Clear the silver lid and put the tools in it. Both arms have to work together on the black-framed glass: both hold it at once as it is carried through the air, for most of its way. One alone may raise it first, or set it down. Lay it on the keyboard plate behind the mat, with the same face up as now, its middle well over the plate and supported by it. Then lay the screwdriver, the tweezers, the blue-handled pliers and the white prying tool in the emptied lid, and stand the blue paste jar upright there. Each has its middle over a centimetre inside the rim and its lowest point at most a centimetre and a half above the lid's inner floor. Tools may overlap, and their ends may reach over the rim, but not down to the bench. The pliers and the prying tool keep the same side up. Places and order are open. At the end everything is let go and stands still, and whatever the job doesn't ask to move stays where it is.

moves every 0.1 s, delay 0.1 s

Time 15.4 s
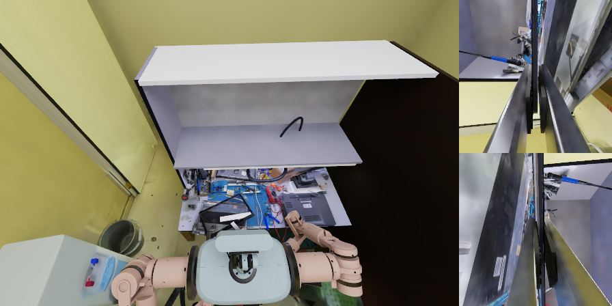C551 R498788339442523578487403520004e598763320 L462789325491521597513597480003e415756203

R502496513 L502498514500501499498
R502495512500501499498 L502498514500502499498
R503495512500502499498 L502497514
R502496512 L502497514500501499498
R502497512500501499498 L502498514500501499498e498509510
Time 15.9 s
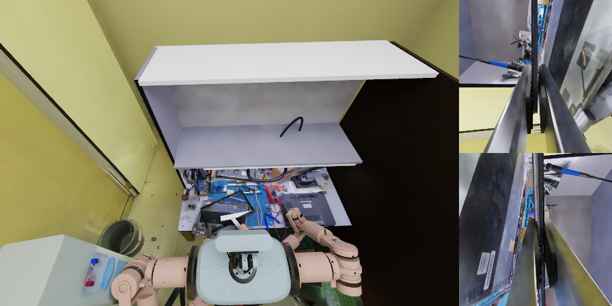C551 R500786345444525579486403520004e599760324 L462788332494521598514597480003e416758206

R502496513 L502498514501502499498e497509511
R502496513501501500498 L502497515
R502497512e497492509 L501497514
R501497512500502500498e497491510 L501497514500501501498
R501496512 L501497513e498508511
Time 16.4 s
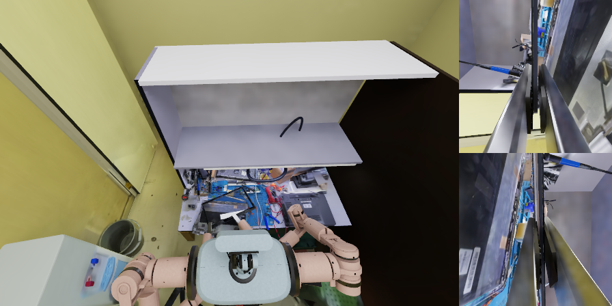C551 R501784351446525581486403520004e600757328 L463787340496521598514597480003e417761210

R501496512501501501498 L501497514501501500498e496510513
R501497513 L502496515501502500498
R501498513500501501498 L501496515
R501497512 L501497513501501501498
R501497512501501501498 L501497513
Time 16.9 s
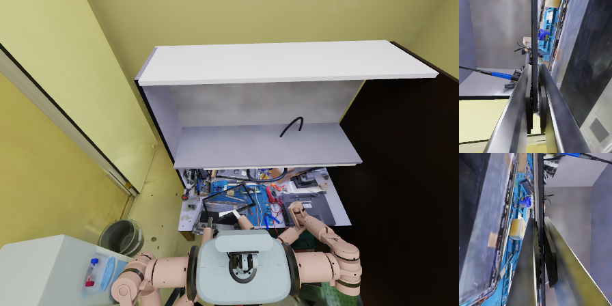C551 R501783358448523582487403519004e600754331 L463785347498520598513597481003e417765215

R501498513e498492508 L501497514501501502498
R501498512501501502498e497491509 L501497514e497510515
R500497512 L501497513500501501498e495510515
R500497512500501501498 L501496513501502501498
R500498512501501502498 L500496514
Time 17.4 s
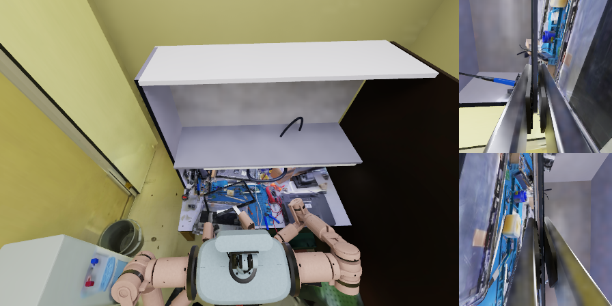C551 R501782364449521583489402519004e600751334 L463784354499519598511598482003e417769221

R500498513 L501496515501501502498
R500498511500501502498 L501497513
R501498512 L500497513500501502498e498508515
R501499513500501502498e500492507 L500496514e496509517
R500498513501501502498e499492507 L501495515501501502498
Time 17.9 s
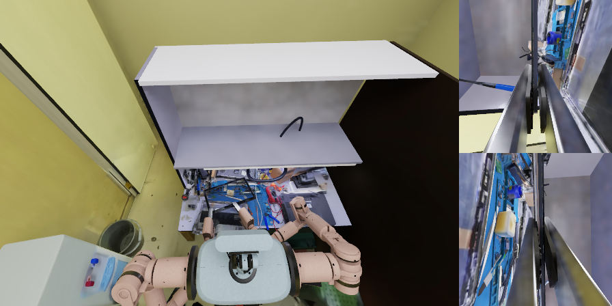C551 R502781370450519584493402518004e601749336 L463782361500518598508598482003e418771226

R499498512 L500497512
R500499512501500502498 L500497512501500502498
R500499513501500503498 L500496514
R500499513501501502498 L500496515501501502498e497508518
R500498512500501502498 L501497512e493508519
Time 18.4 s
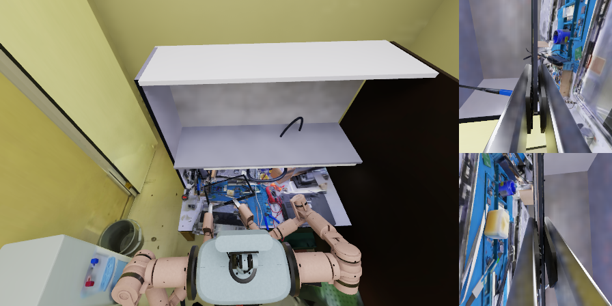C551 R501781377450516585497401517004e602746339 L463780368501517599504599483003e419774232

R500499512e500493506 L500497512501500502498
R500499513500500503498e499492506 L500496514
R499499513500500504498 L500496515500501503498
R499499511 L500497512e496505516
R500499512500501502498 L500497512500500502498e494506519
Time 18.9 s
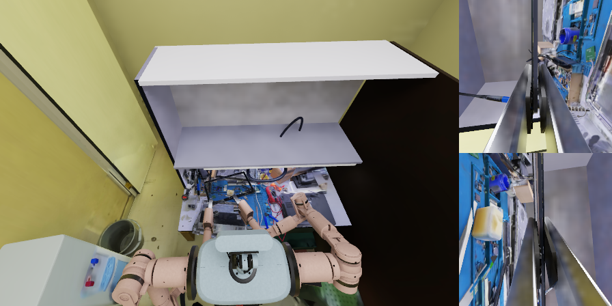C551 R501781383450514585500401517004e602744340 L463779374501516599500599484003e418777239

R500499513501501503498 L500497514
R500500514 L500497515501501502498
R500500512500500502498 L500498512500501502498
R500499512 L500497512500500502498
R499500513500500502498 L501497513500500502498e498504519
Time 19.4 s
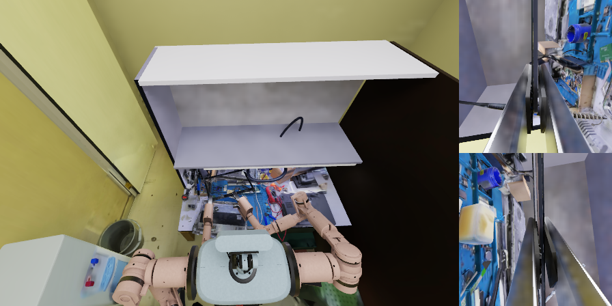C551 R501781389450512586503401516004e602743341 L462777380501516599497599484003e417779246

R499499514500500503498 L501497514500500503498e495504522
R499499511 L501497512
R500500511500501502498 L500498512500501501498
R500500513 L500498514500501502498
R499500513499500503498 L501498514500500502498
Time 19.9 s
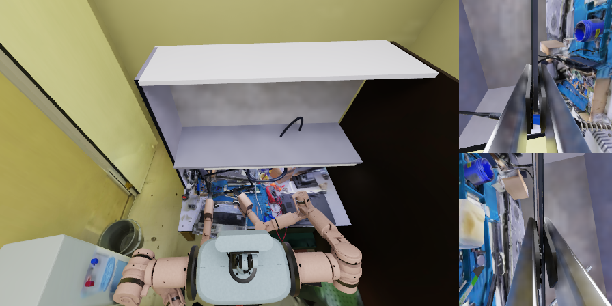C551 R500781396450511586507402516004e603742342 L462776387501517599493598484003e416780255

R499500510 L501498511
R501500511 L500499511500501502498e494502518
R500500513500501502498 L500499514499501503498e493502522
R500500514500501503498 L501498515
R500501510 L501498511
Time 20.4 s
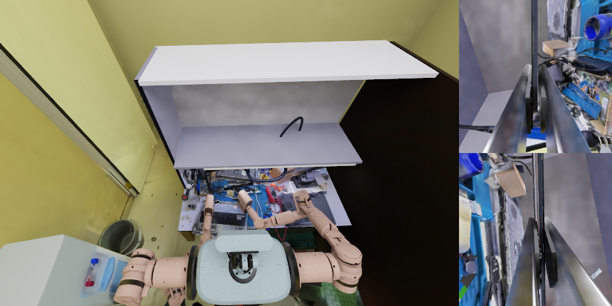C551 R500781402450510586511402517004e603741343 L462775394501517598489598483003e416781263

R500501510499500501498 L501499511500500501498
R500500512 L500499513499501502498
R500500513499501502498 L501499515e494500521
R500500510 L501500511e494500519
R500500510 L501499511500500501498
